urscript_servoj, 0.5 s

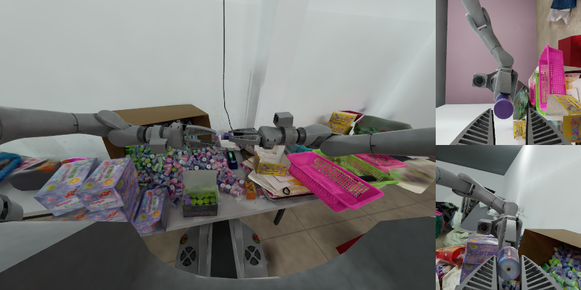R joints 17 -74 -131 -103 80 39 58, 186 -38 395, -1 100 0, 98 1 18, 28. L joints -18 70 121 -92 38 -62 42, 185 41 386, 1 -100 -4, 0 4 -100, 41. Base. Camera -241 24 603, 86 -1 -50, -1 -100 0
servoj([0.2961, -1.2902, -2.2792, -1.7919, 1.4018, 0.6775, 1.0203]) # right
rq_move(195) # right
servoj([-0.3084, 1.2249, 2.1032, -1.6094, 0.6550, -1.0834, 0.7373]) # left
rq_move(167) # left
set_base([0.000, 0.000, 0.0000])

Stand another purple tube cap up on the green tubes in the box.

servoj([0.2941, -1.2923, -2.2807, -1.7938, 1.4074, 0.6775, 1.0183]) # right
rq_move(203) # right
servoj([-0.2733, 1.2050, 2.0846, -1.5894, 0.6849, -1.0739, 0.8108]) # left
rq_move(164) # left
set_base([0.000, 0.000, 0.0007])
